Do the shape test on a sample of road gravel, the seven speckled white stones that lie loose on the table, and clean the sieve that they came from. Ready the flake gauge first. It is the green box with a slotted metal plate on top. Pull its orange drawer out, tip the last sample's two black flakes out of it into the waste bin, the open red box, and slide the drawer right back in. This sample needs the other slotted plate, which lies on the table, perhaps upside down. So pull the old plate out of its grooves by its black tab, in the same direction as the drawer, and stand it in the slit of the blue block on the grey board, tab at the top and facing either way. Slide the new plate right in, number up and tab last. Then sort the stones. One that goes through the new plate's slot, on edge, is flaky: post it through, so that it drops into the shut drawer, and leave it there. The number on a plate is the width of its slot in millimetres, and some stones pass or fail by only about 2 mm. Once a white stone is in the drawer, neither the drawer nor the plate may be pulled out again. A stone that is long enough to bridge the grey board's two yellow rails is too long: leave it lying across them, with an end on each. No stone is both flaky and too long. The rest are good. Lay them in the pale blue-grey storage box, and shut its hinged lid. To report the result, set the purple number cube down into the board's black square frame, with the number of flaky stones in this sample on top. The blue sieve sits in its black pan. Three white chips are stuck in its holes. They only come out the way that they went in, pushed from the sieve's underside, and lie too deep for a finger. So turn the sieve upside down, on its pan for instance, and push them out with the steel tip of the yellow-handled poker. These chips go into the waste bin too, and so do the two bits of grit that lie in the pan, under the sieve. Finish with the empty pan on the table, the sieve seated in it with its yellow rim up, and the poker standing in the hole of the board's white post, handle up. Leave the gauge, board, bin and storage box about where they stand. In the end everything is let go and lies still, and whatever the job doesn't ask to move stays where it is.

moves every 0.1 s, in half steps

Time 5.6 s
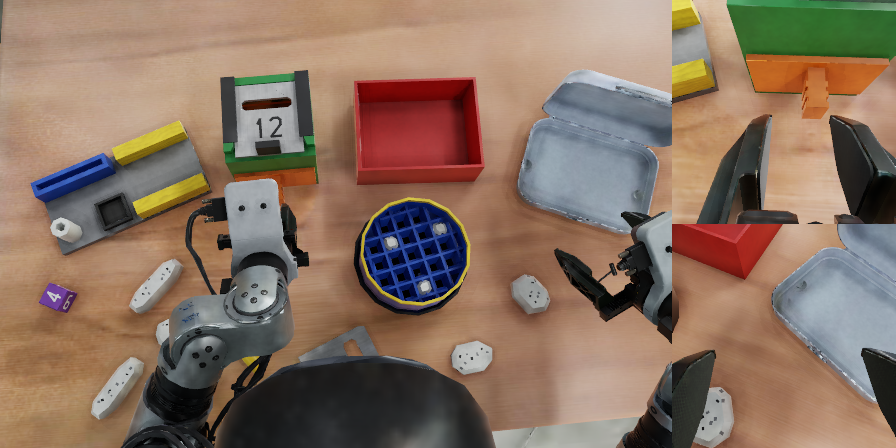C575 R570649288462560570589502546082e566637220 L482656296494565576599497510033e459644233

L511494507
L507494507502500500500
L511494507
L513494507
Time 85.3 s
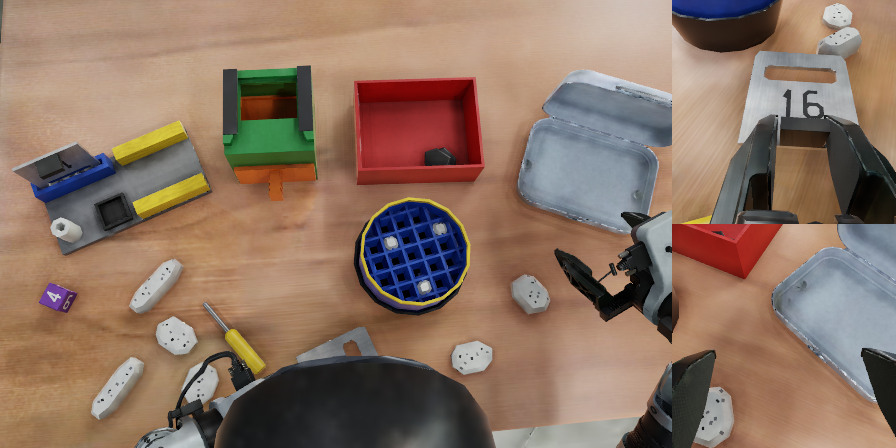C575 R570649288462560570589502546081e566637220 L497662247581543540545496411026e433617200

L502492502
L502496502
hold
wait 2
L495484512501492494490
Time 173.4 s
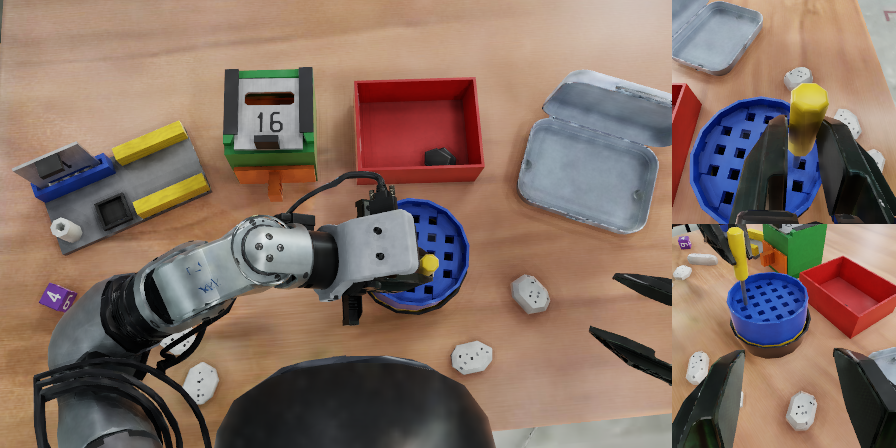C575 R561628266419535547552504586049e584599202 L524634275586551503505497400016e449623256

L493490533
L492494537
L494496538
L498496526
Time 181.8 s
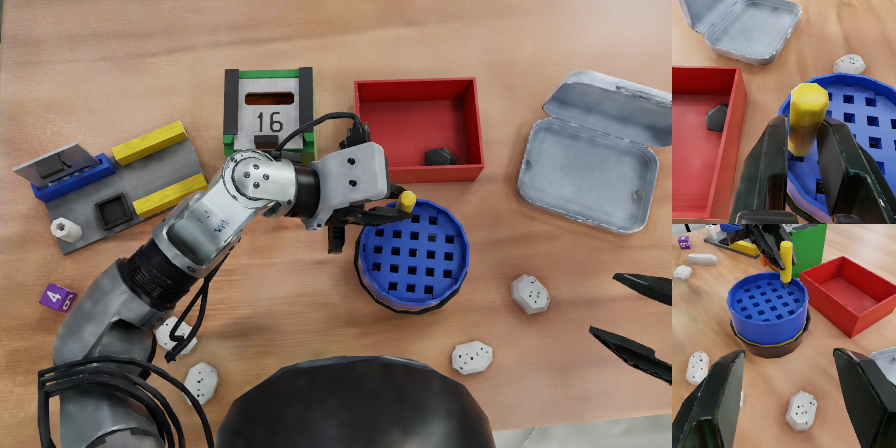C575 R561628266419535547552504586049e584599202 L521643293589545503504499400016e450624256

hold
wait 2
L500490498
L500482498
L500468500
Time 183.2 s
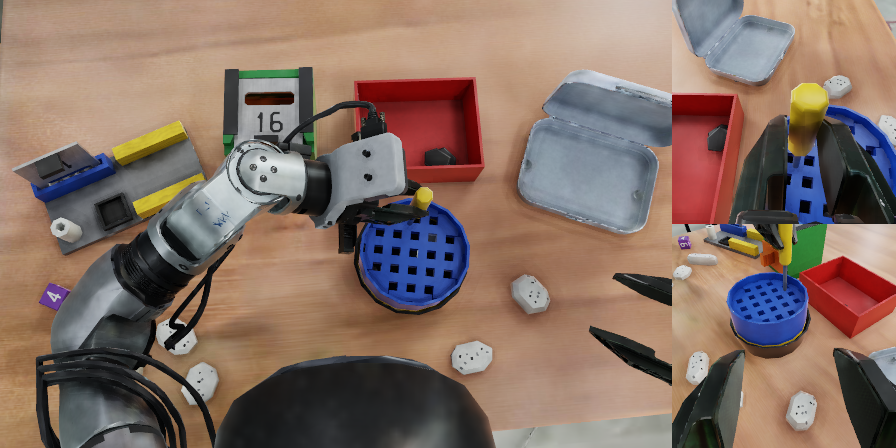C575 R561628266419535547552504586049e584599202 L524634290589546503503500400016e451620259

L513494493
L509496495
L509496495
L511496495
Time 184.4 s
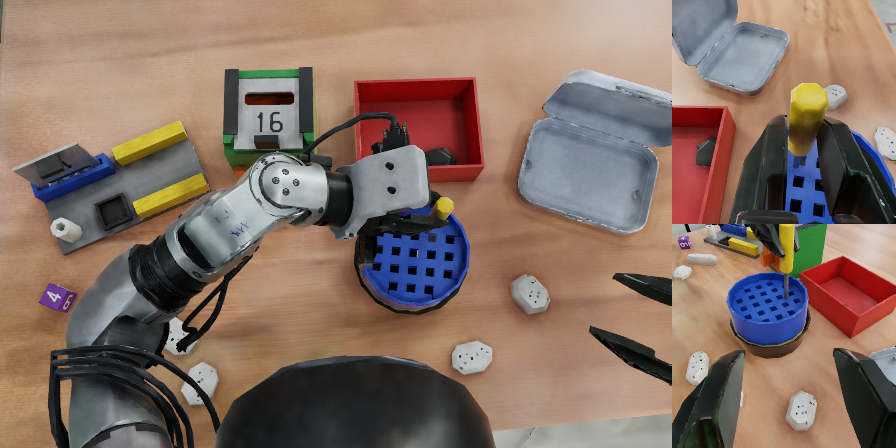C575 R561628266419535547552504586049e584599202 L529633288589545503504500400016e454621260

L507498493
L509500493
L509500495
L509500495
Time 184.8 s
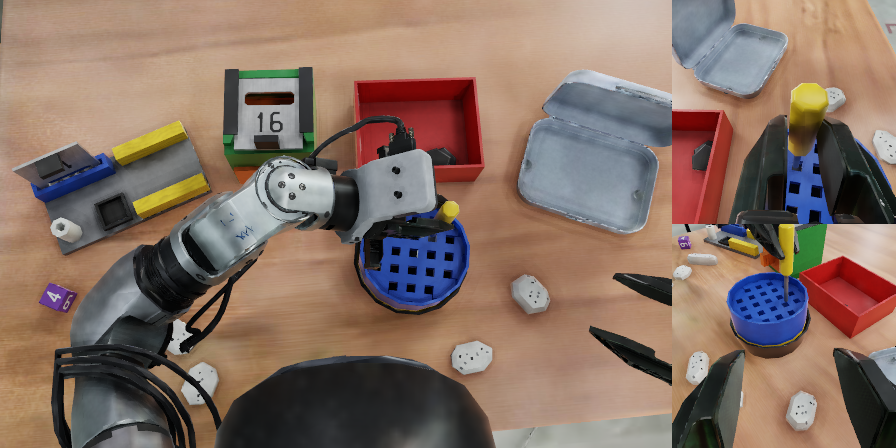C575 R561628266419535547552504586049e584599202 L530633287589545503504500400016e455622260

L504500496
L502500496
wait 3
L498502498500502500490
L498504500502502498490
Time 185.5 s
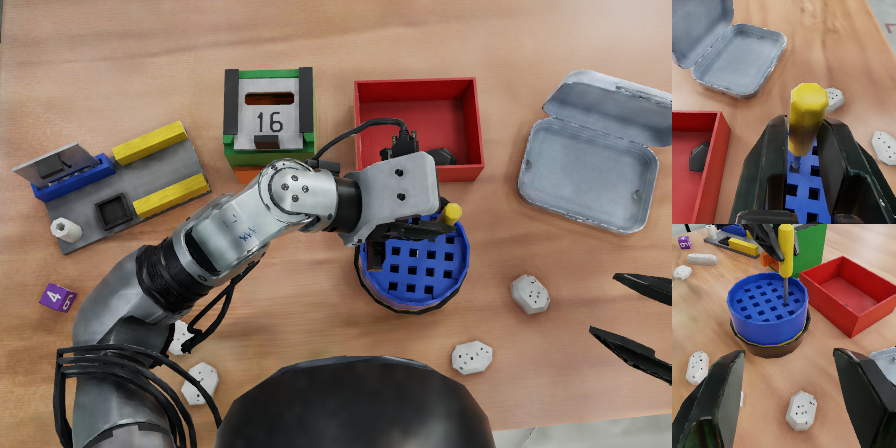C575 R561628266419535547552504586049e584599202 L530634287589545503503500400016e455622260

L496504500
L498506502
L498508504
L500508502
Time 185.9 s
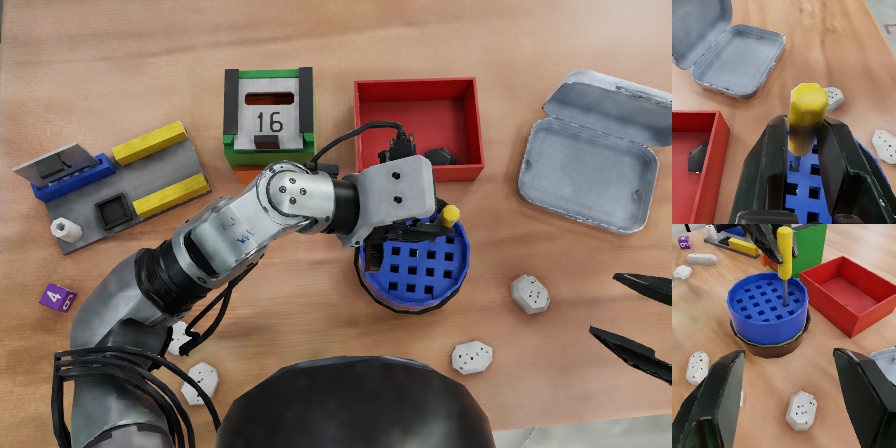C575 R561628266419535547552504586049e584599202 L530635286590545503503500400016e454623259

L500510502
L500510502
L500510502
L500508502
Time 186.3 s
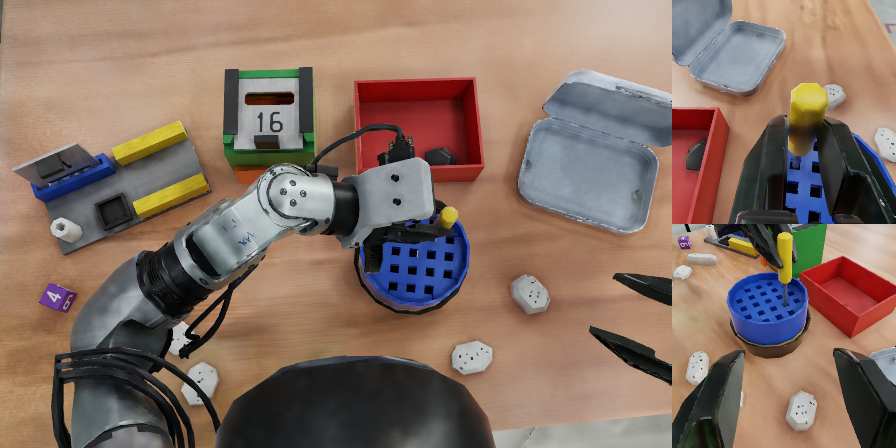C575 R561628266419535547552504586049e584599202 L530636287589545503503500400016e454623259

L500508502
L500504502
hold
hold
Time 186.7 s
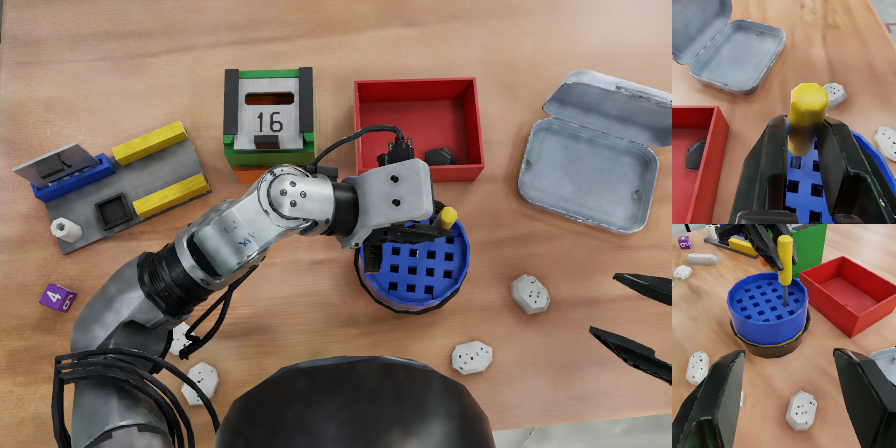C575 R561628266419535547552504586049e584599202 L530637287589545503503500400016e454624258

hold
L500506502
L500510502
L500510500
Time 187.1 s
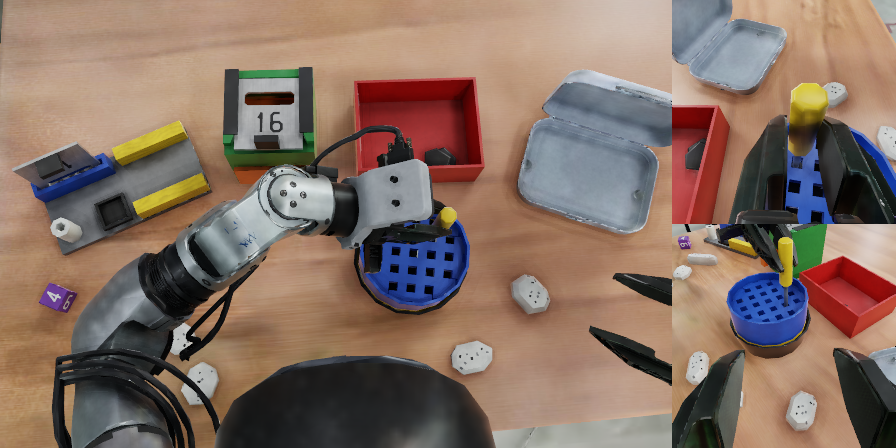C575 R561628266419535547552504586049e584599202 L530637287590544503503501400016e454624258

L500510500
L498514500
L498516500
L498518500
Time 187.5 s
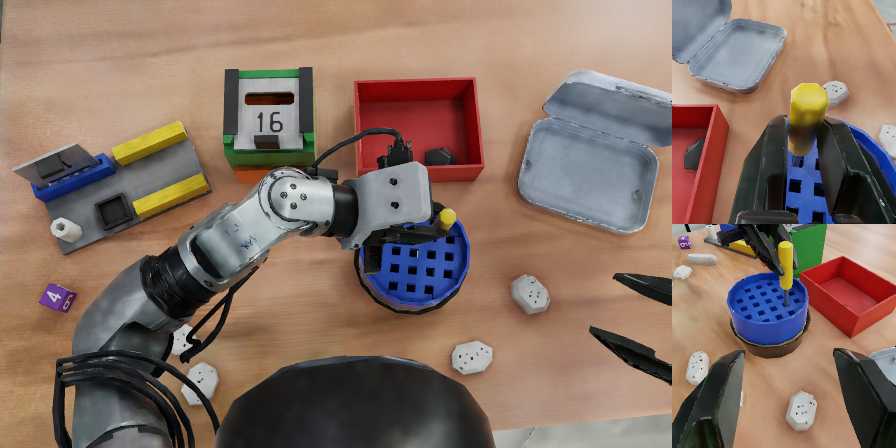C575 R561628266419535547552504586049e584599202 L530639287590544503503501400016e454625258

L498514500
L500508500
L500508500
L500508500
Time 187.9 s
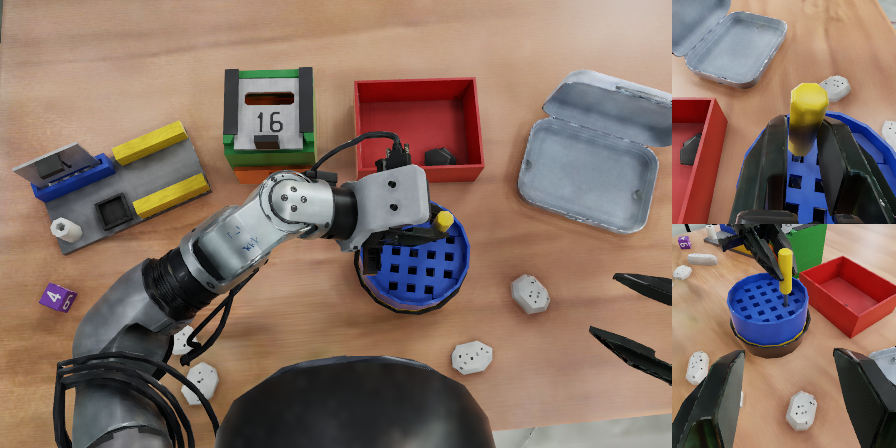C575 R561628266419535547552504586049e584599202 L530641287589545503503501400016e454625257

L502508500
L502508500
L500508500
L500508500
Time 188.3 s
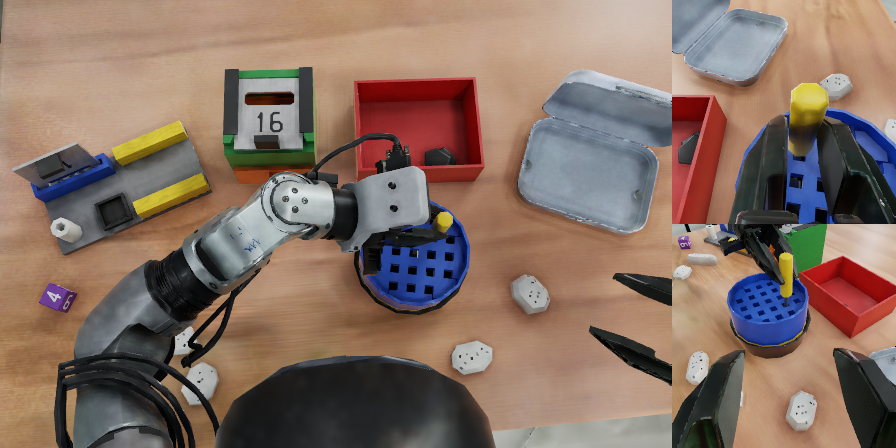C575 R561628266419535547552504586049e584599202 L530642287589545503503501400016e454626257

L500506498
hold
hold
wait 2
L500486500
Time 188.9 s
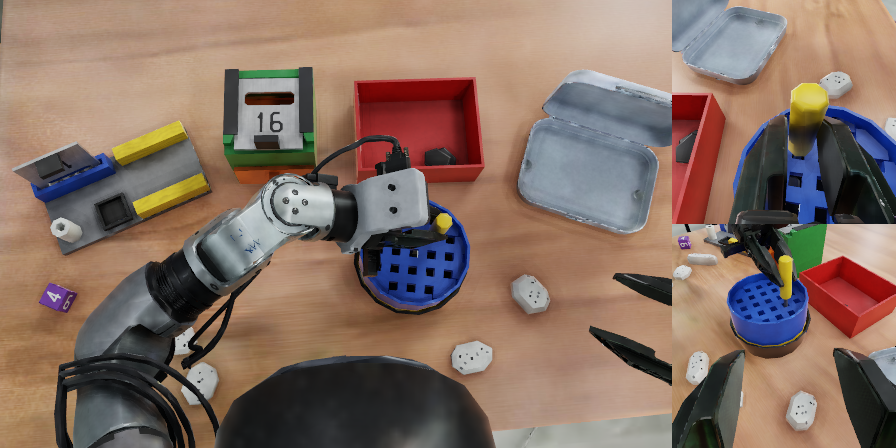C575 R561628266419535547552504586049e584599202 L530643287589545503503501400016e454626257

L500472500
L498450502
L498436500
L479438506497494494490
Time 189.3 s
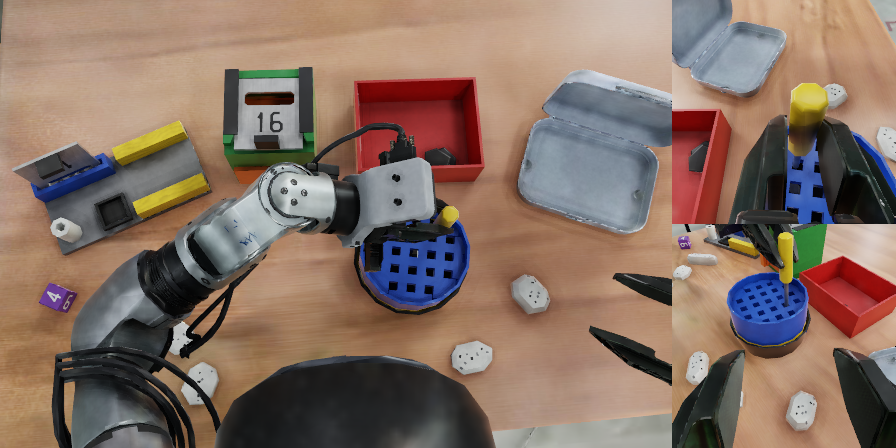C575 R561628266419535547552504586049e584599202 L530635287590544503502502400016e454623259

L461444512491490487490
L456462516491488487490
L463474511493490487490
L469486507495492489490
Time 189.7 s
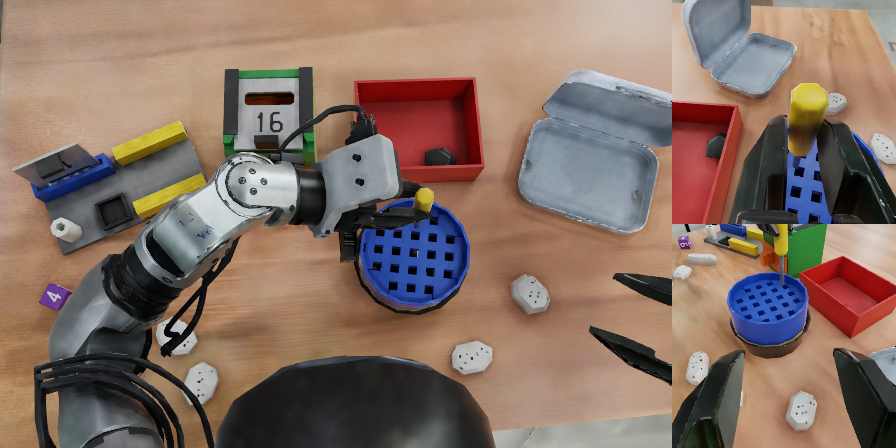C575 R561628266419535547552504586049e584599202 L523630289592539508510497400016e449622257

L467488509495492489490
L469484509497492490490
L467486511497492490490
L469486509497492490490
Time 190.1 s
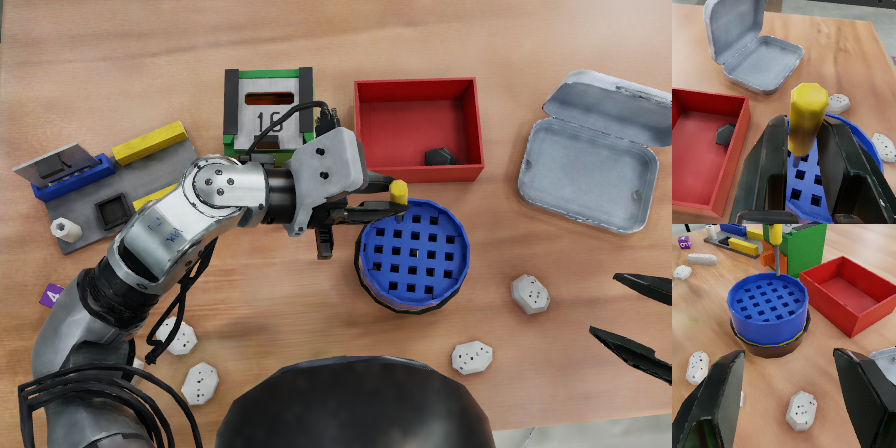C575 R561628266419535547552504586049e584599202 L517628291593535511514494401016e446623254

L477488508497494492490
L475490508497494494490
L471494505499492494490e490510483
L465498507498490496490e486510479
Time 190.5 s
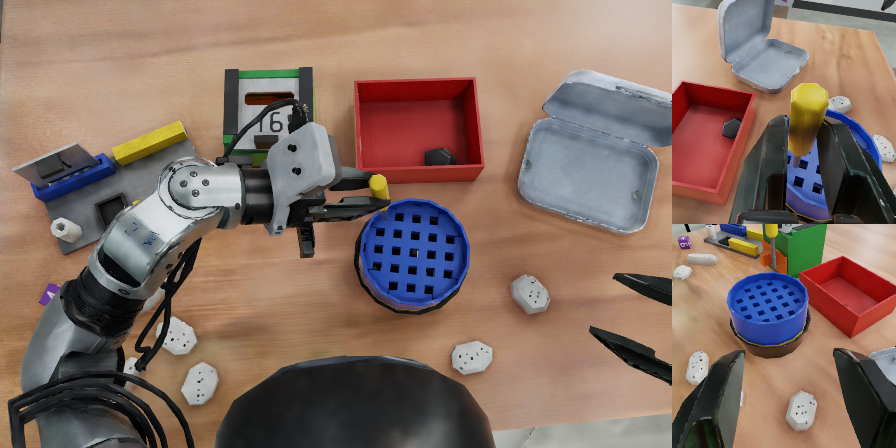C575 R561628266419535547552504586049e584599202 L513628292594532514518491402016e444624251

L465496507500490496490
L463494509500490498490
L463496509498490496490
L465494507500490496490
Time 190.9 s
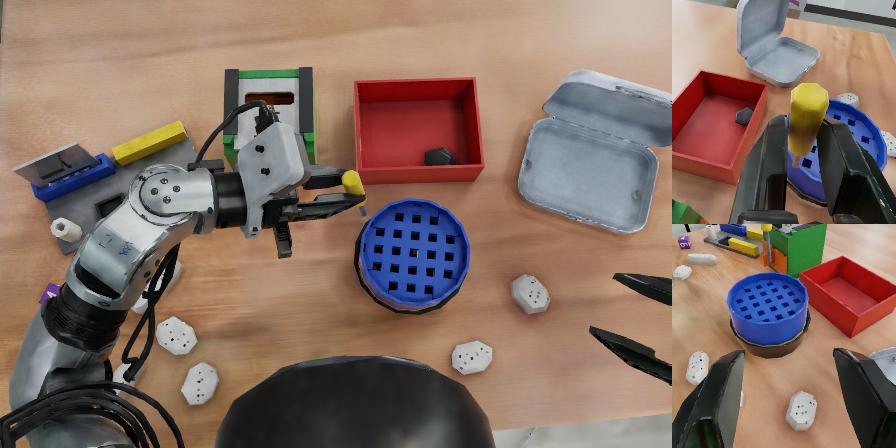C575 R561628266419535547552504586049e584599202 L507628293593531520524491403016e441624247

L467494505498492496490
L465496505500492498490
L466496503500492498490
L464498503500490498490
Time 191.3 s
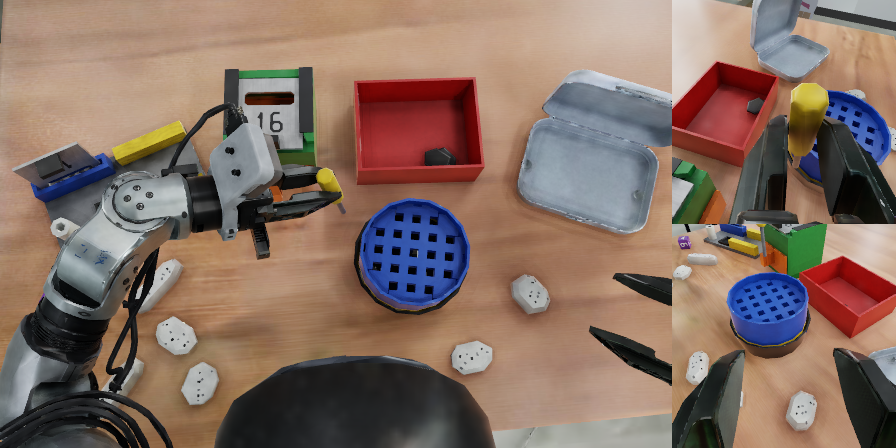C575 R561628266419535547552504586049e584599202 L501629294592530525529490405016e438624244

L466498503500490498490
L466498503500492498490
L466498503502492498490
L464498503502490498490
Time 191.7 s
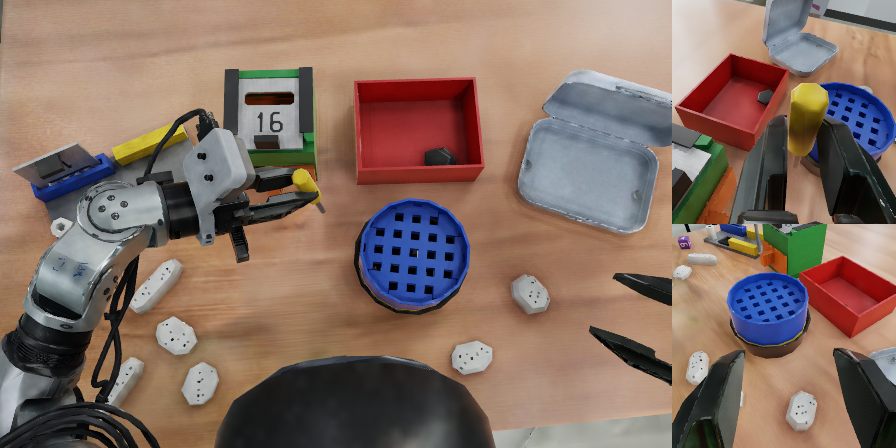C575 R561628266419535547552504586049e584599202 L495629294591530530534490406016e436624240

L463498505500490498490
L466498503500492500490
L466498503502492500490
L462502502502490502490
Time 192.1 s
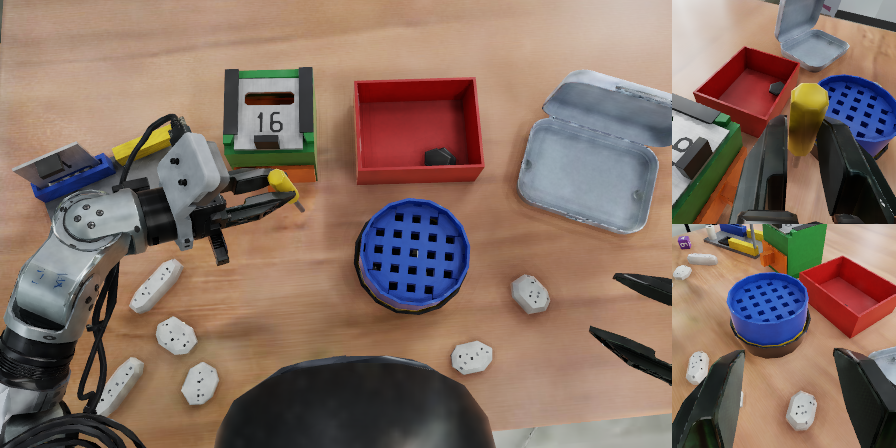C575 R561628266419535547552504586049e584599202 L490630294589530534539491408016e434624236

L462502502502490502490
L461500504502490502490e496502482
L461502504502490502490e496504482
L459504504502488502490
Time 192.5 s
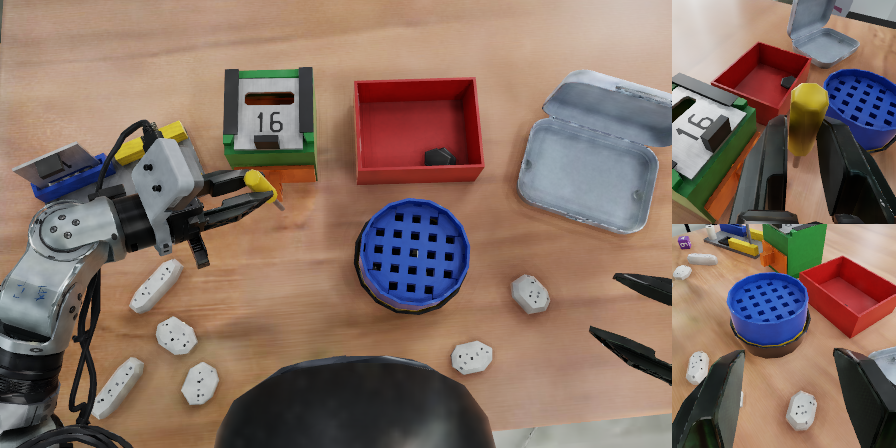C575 R561628266419535547552504585049e584599202 L484630294587530539543492410016e433624233

L462506502500490504490
L461502504502490504490
L461502504502490504490
L460506502502490504490
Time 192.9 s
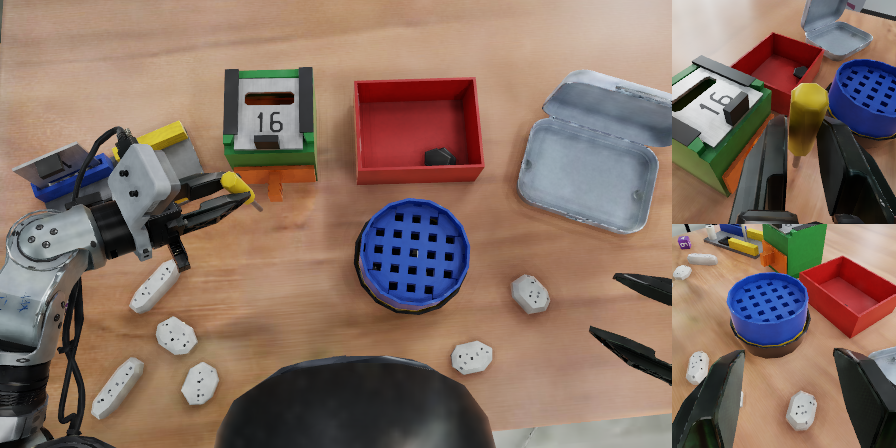C575 R561628266419535547552504585049e584599202 L479632294584532544548493413016e432623230

L460504502502490504490
L458504502502490504490
L460504502504490504490
L460504502504490504490
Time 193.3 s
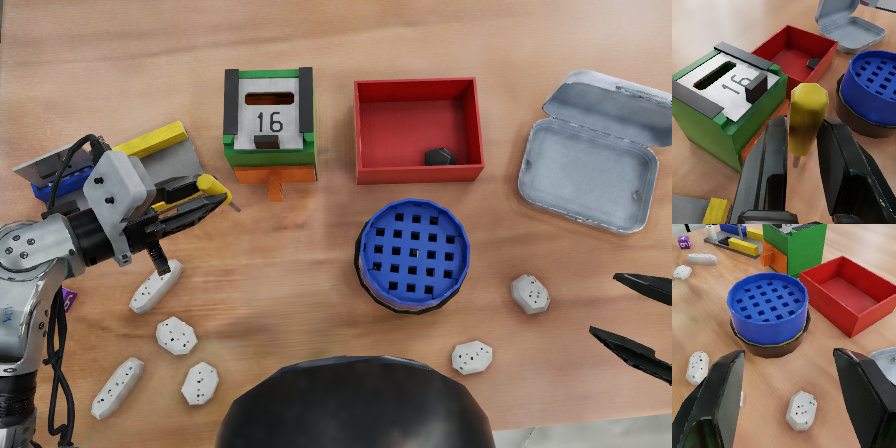C575 R561628266419535547552504585049e584599202 L473633294581533548553494415016e431623227

L462504502502490504490
L460504502502490504490
L460504502501490506490
L458504500501490506490
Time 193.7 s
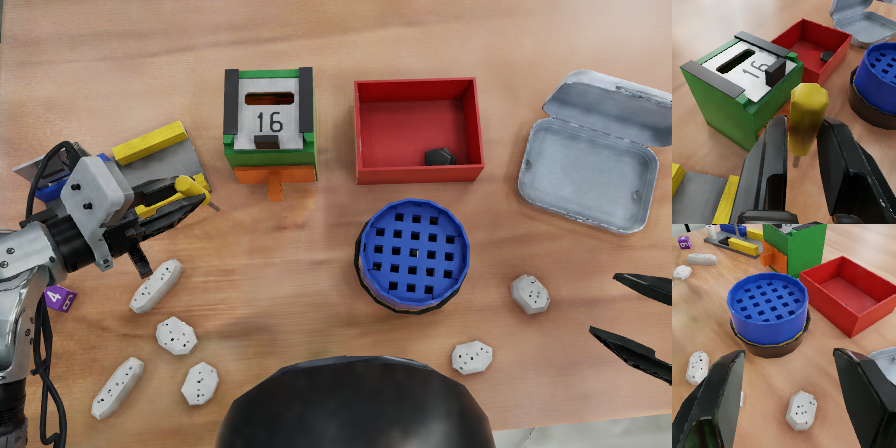C575 R561628266419535547552504585049e584599202 L467634294578534553557496418016e431622224

L460504500501490506490
L460506500500488504490
L460504502502488504490
L458504500501490506490
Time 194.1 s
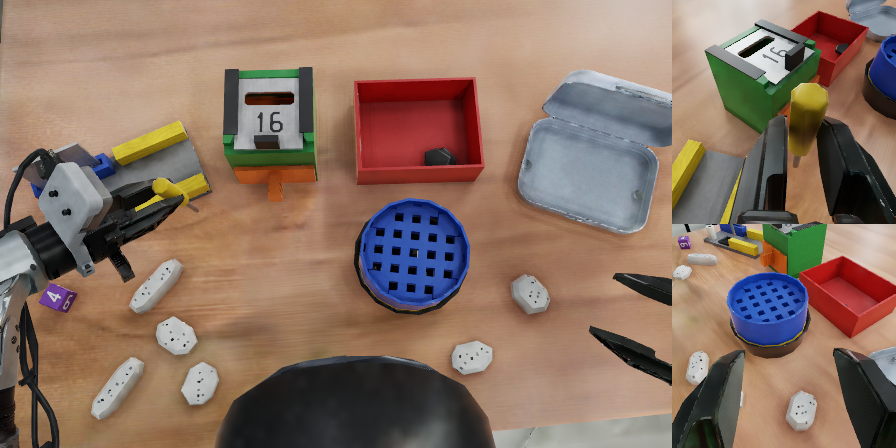C575 R561628266419535547552504585049e584599202 L461635294574535557562498421016e430622222

L460504500501490506490
L460504500499490506490
L460504500500490504490
L458504500500490504490
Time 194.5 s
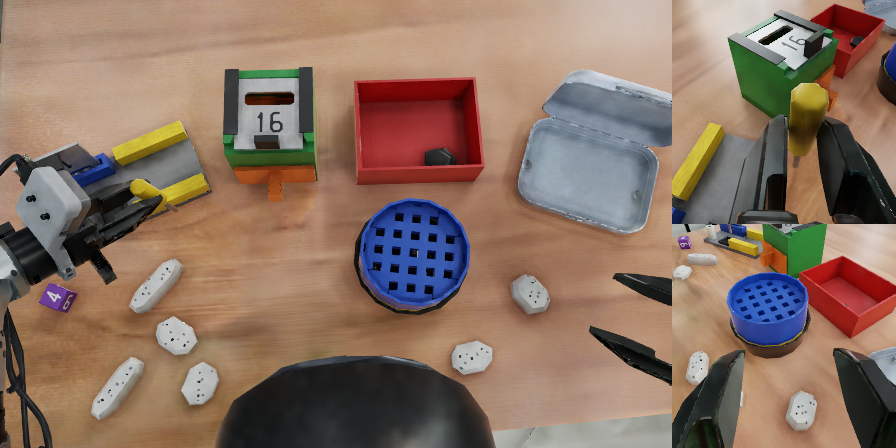C575 R561628266419535547552504585049e584599202 L455636295571536561566499425016e430621221

L458506500500490504490
L458506498500490504490
L458506498499490506490
L458504498497490506490
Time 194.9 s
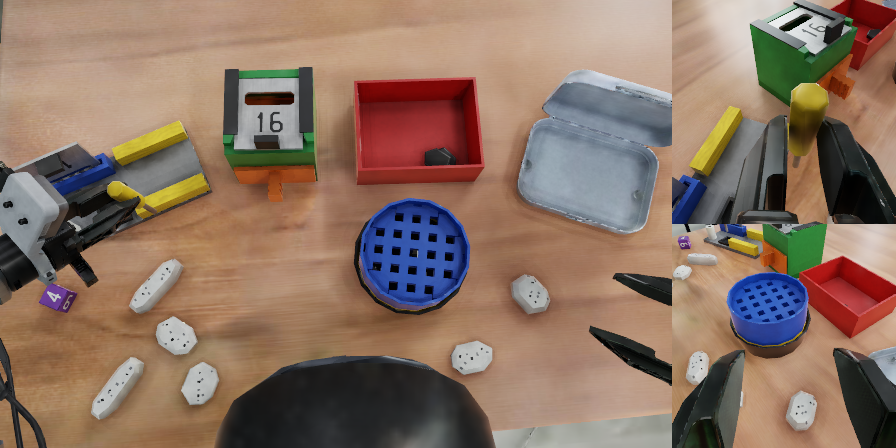C575 R561628266419535547552504585049e584599202 L449637294567537565570500428016e430621219

L460504498497490506490
L460504498498490504490e500502498
L458504498498490504490e502504498
L458504498498488504490
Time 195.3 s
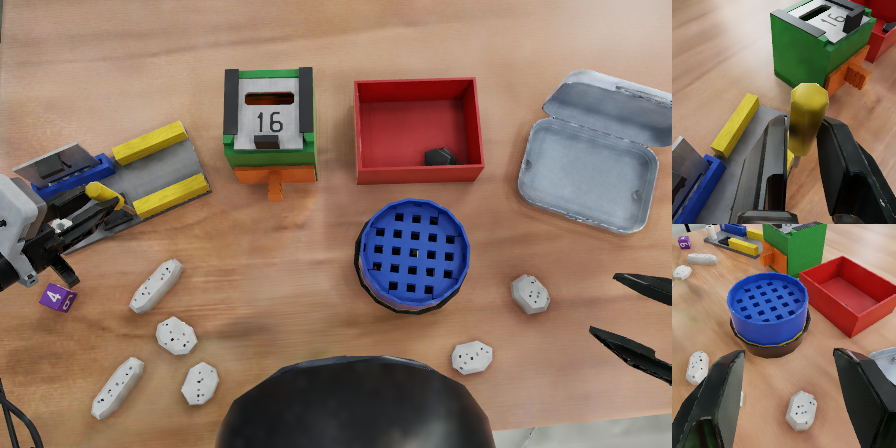C575 R561628266419535547552504585049e584599202 L443638295562539568573502432016e430622219

L456506496498488504490
L458506496498488502490
L458506496498488502490
L460506496498490502490
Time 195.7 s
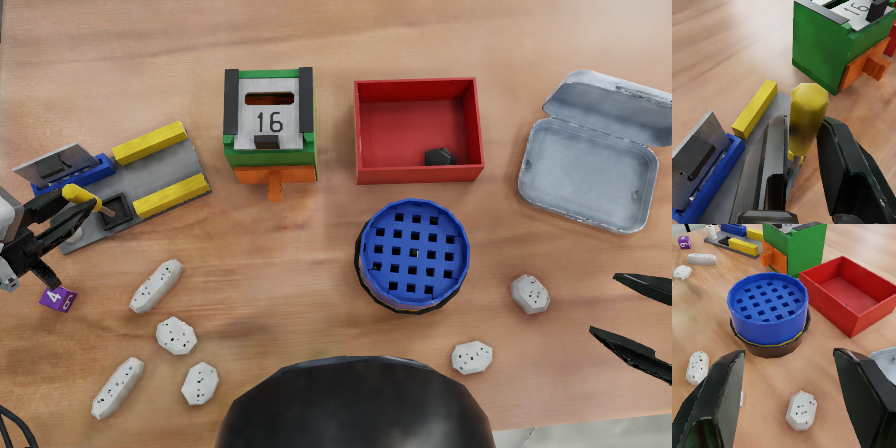C575 R561628266419535547552504585049e584599202 L437639294558540571577501436016e430621219

L460506496498490504490
L472502497498494504490
L474500498498494504490
L472498497498494502490
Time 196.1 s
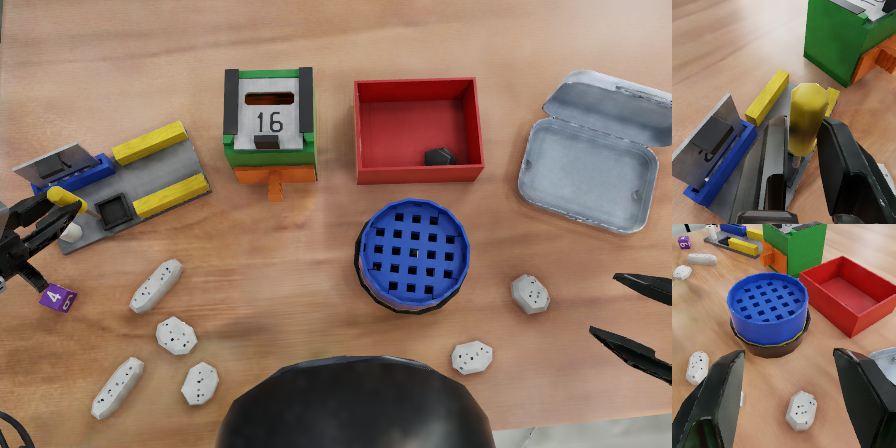C575 R561628266419535547552504585049e584599202 L433640294555541573579501439016e430621219

L470500497498492502490
L470500497498492502490
L474500496498492504490
L474500496498494504490
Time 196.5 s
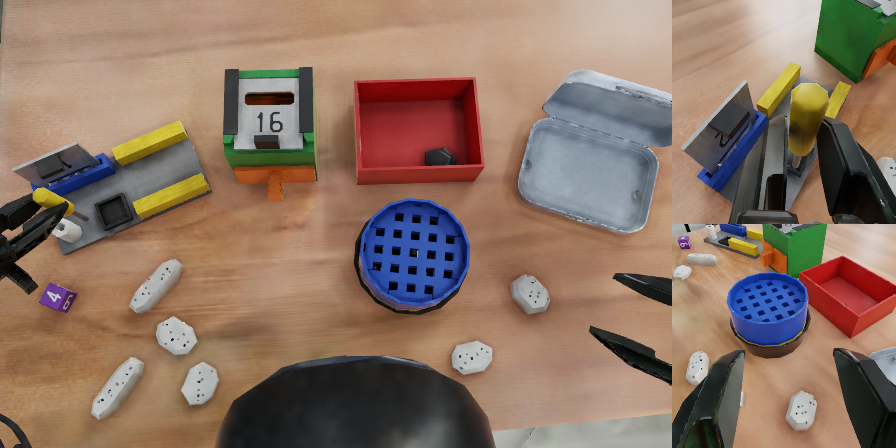C575 R561628266419535547552504585049e584599202 L429641294552542574582501442016e430621219

L476498496498494502490
L476500498498494502490
L480498498
L482498498
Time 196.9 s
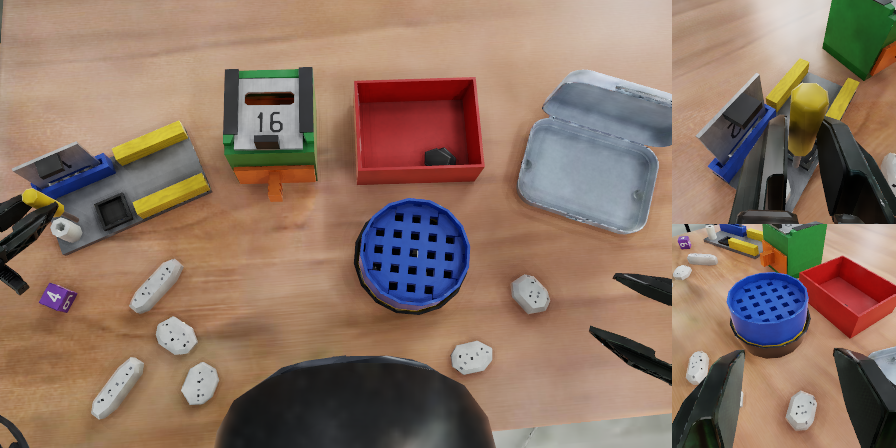C575 R561628266419535547552504585049e584599202 L426641294550542575583501444016e430621220

L482498496498496502490
L484500496
L486500497
L484500496498496502490
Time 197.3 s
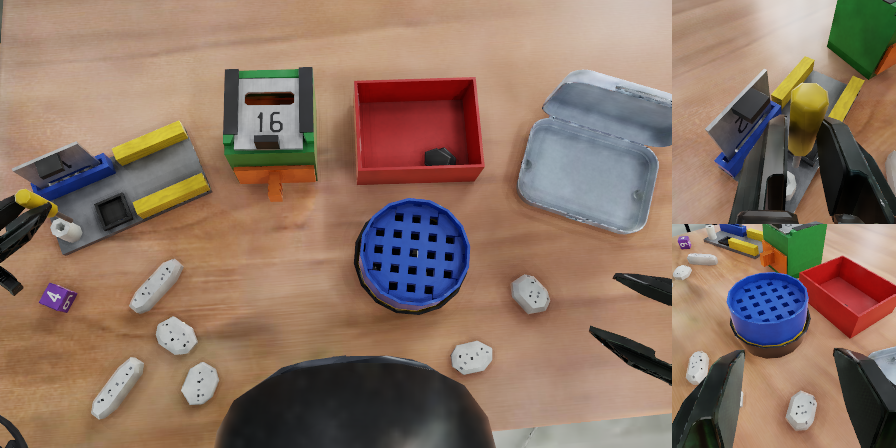C575 R561628266419535547552504585049e584599202 L425641294549542576584500446016e430620220

L486500497
L486498497498496504490
L484498496
L484498496
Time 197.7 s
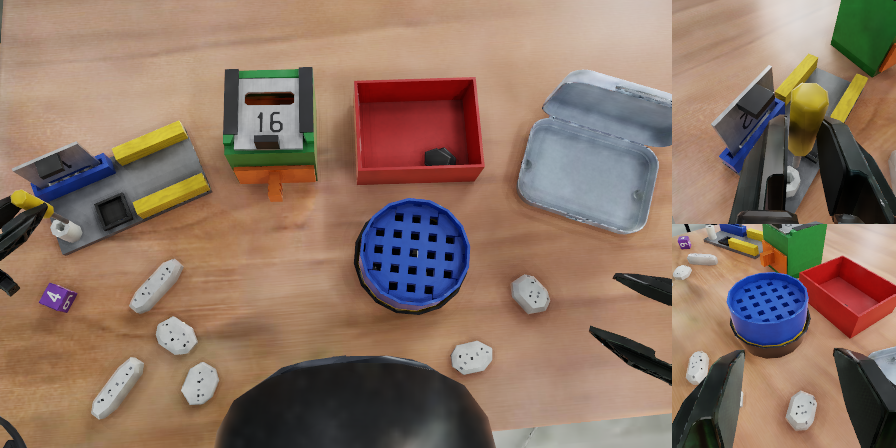C575 R561628266419535547552504585049e584599202 L423641293548543576585500447016e429620220

L484500496498496502490
L486498497
L486498497
L488498497498498502490
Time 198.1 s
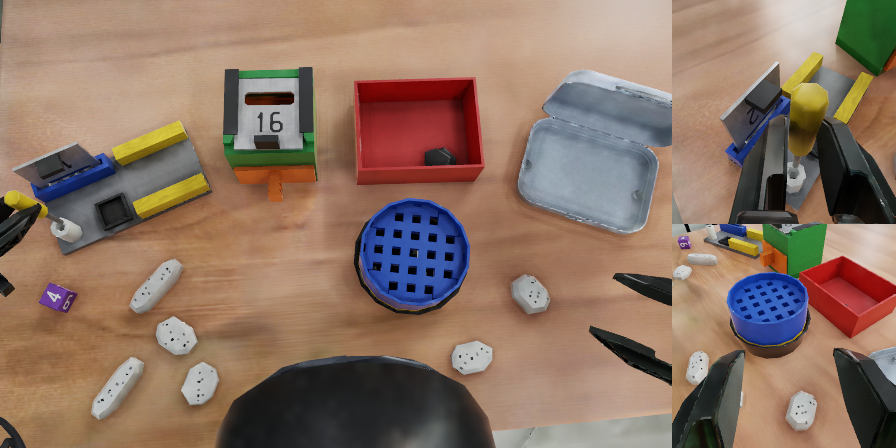C575 R561628266419535547552504585049e584599202 L422641293547543577585500448016e429620221

L490498497
L494498497
L494500497
L494498497
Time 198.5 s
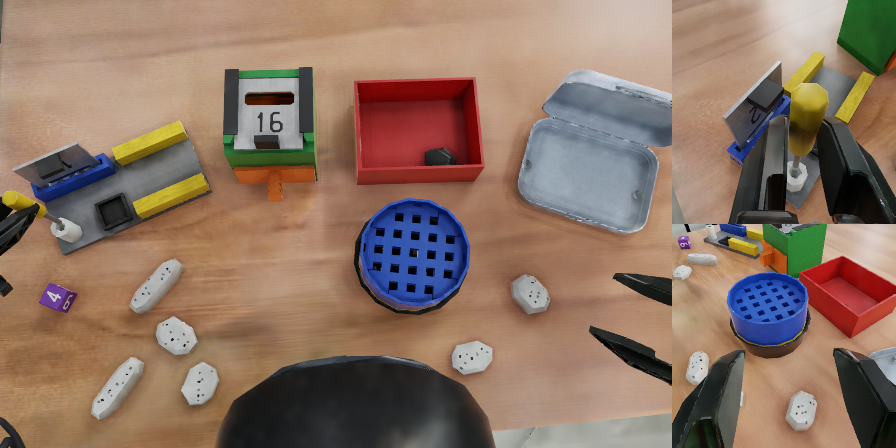C575 R561628266419535547552504585049e584599202 L421641293547543577585500448016e429620221

L494498497
L496500498
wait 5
L500502500
L502504500
L502506500498500502490
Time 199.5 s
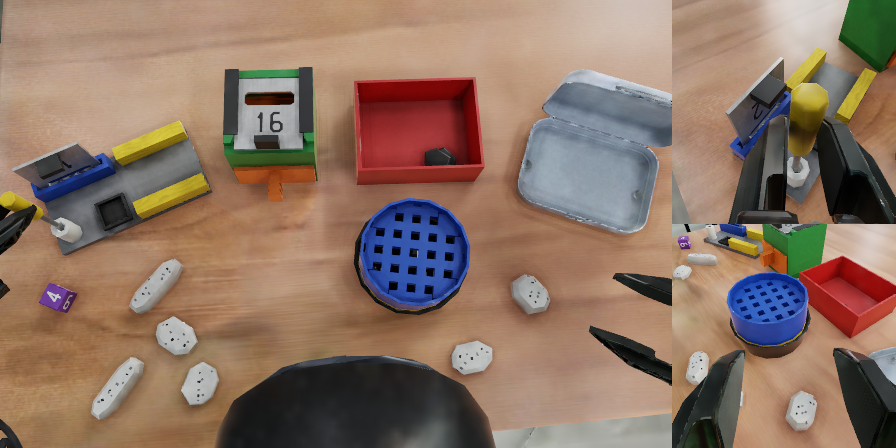C575 R561628266419535547552504585049e584599202 L421642293546545577586500448016e429619221

L504508502
L504510502
L502506502
L500504502
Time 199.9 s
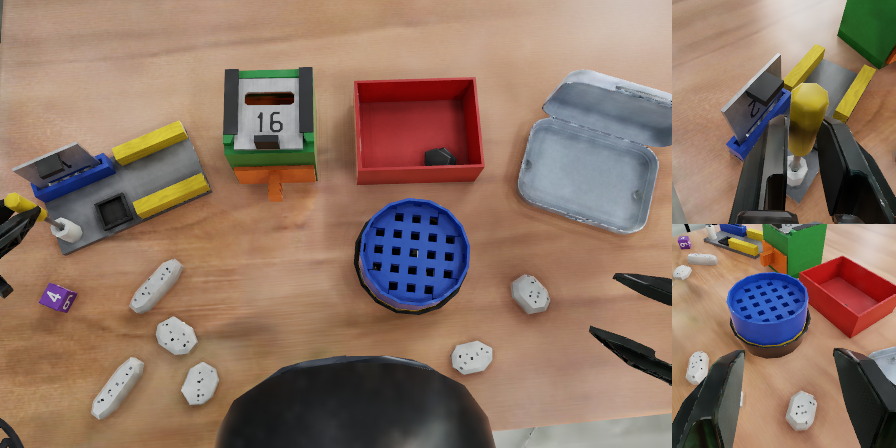C575 R561628266419535547552504585049e584599202 L421643293546546576585500448016e429619221

hold
hold
hold
hold
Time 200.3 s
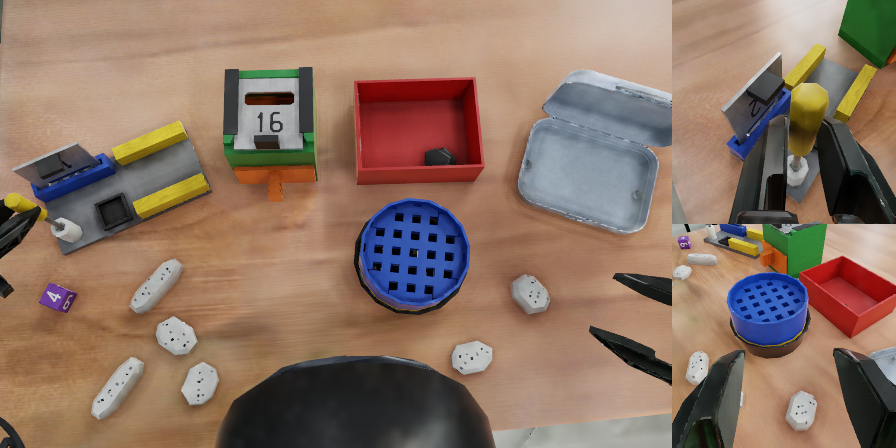C575 R561628266419535547552504585049e584599202 L421643293546546576585500448016e429620221

hold
L500502500
L500506500
L500508500
L498508498
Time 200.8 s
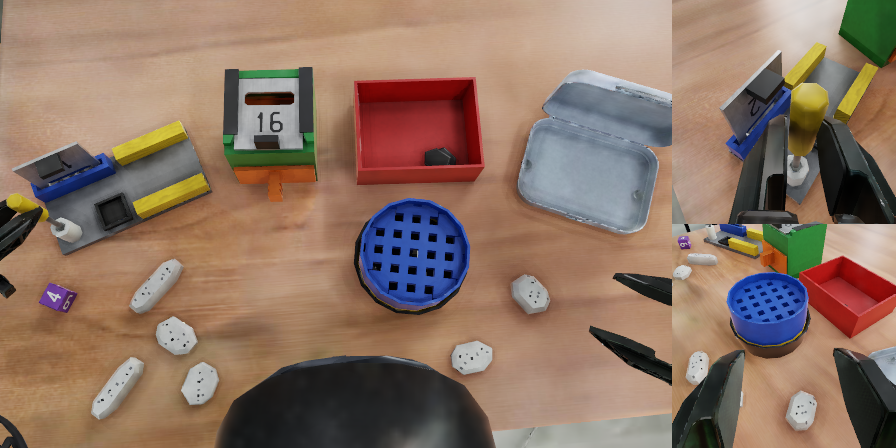C575 R561628266419535547552504585049e584599202 L421644293546546576585500448016e429620221

L498508498
L500508500
L500510500
L500508500
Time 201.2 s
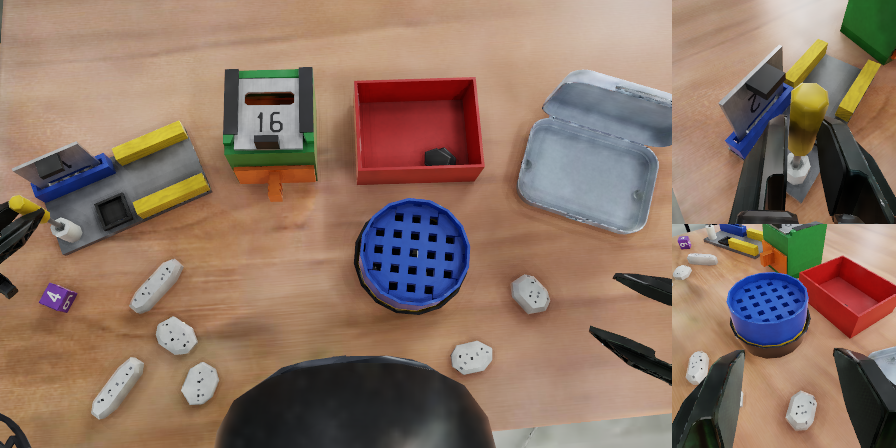C575 R561628266419535547552504585049e584599202 L421645293546546576586501448016e430621221

L500508498
L500506500
L500506500
L500508500
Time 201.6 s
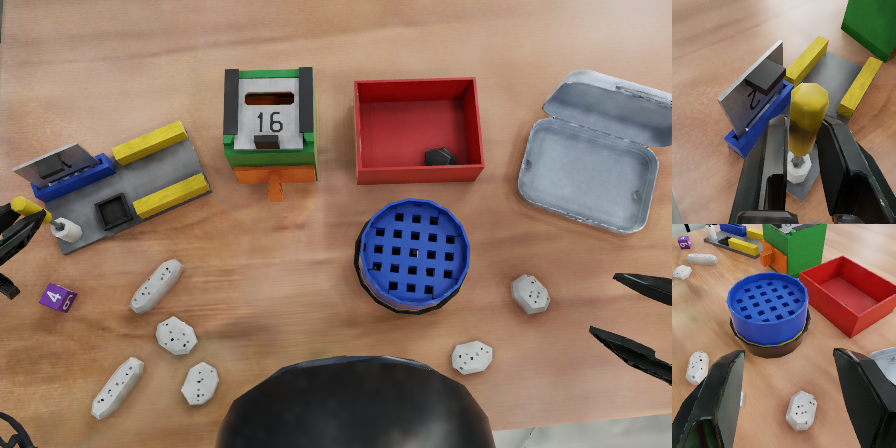C575 R561628266419535547552504585049e584599202 L421646293546546576585501448016e430621222

L500508498
L500508500
L500508500
L500508500
